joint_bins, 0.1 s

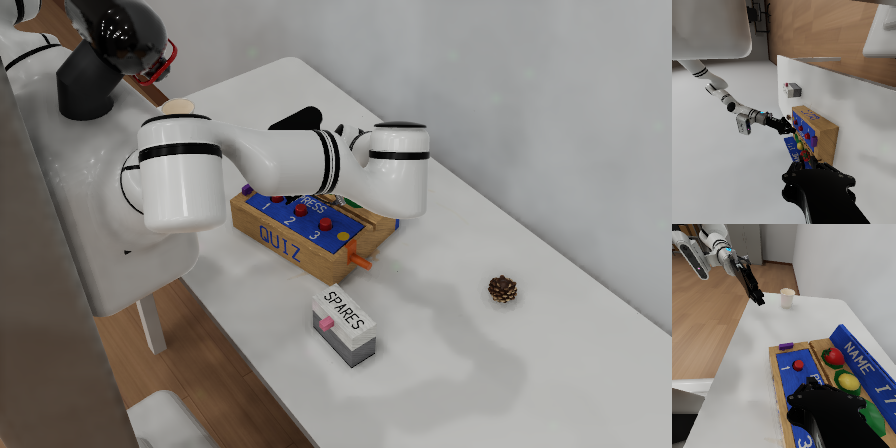R joints 65 89 15 75 -67 19 -50, 349 57 112, 12 64 -76, 99 -8 9, 0. L joints 9 -89 103 43 38 89 53, 245 250 162, 54 -81 -23, 1 29 -96, 17. Camera -260 -773 1032, 46 55 -70, 76 -65 0

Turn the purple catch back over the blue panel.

140 133 112 129 154 108 120 0 128 128 128 128 128 128 128 74
